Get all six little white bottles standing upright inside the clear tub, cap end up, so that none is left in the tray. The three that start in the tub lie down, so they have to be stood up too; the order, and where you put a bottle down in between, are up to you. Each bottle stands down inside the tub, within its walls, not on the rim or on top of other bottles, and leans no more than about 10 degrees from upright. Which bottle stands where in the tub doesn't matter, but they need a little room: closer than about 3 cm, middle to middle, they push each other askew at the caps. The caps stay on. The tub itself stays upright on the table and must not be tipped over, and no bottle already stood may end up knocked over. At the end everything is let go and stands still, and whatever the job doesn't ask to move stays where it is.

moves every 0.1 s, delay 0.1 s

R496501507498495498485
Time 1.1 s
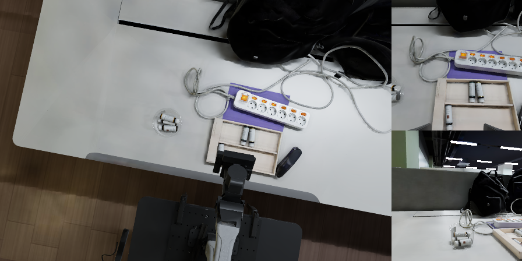C586 R531812246508567574599500489073

R491503513495490496485
R478510530489478490494
R467522541483468485506
R456533548480459482500
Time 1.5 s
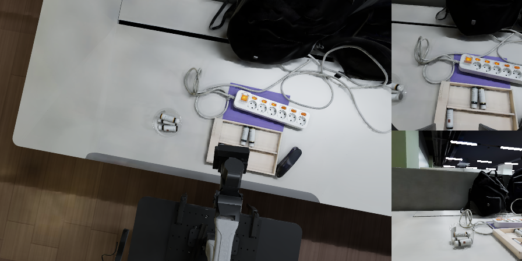C586 R525812254501571570600493506059

R452538549480455480500
R446540546483452480500
R443543544485451481500
R441548536486452482500
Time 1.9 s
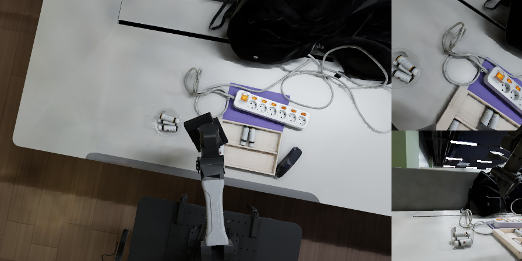C586 R507823270487585552583481553059

R440551532487453483500
R440554524488455485500
R441555519489457487500
R455546511491466490500
